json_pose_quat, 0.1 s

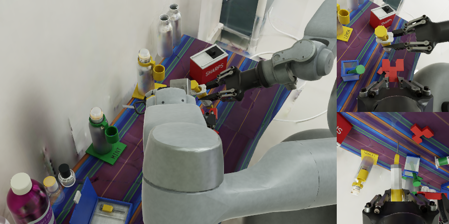R 418 -59 170, 79 27 -56, -46 85 -24, 25. L 367 27 164, -4 -59 -81, -90 -33 29, 17. Camera 141 676 1068, 29 -55 -78, -89 -46 0
{"right": {"position": [0.418, -0.059, 0.170], "rotation": [0.472, -0.271, 0.839, 0.007], "gripper": 0.025}, "left": {"position": [0.367, 0.027, 0.164], "rotation": [0.272, 0.804, -0.509, 0.146], "gripper": 0.017}}

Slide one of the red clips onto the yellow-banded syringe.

{"right": {"rotation": [0.472, -0.271, 0.839, 0.006], "gripper": 0.000}, "left": {"position": [0.376, 0.026, 0.171], "rotation": [0.280, 0.806, -0.500, 0.149], "gripper": 0.000}}
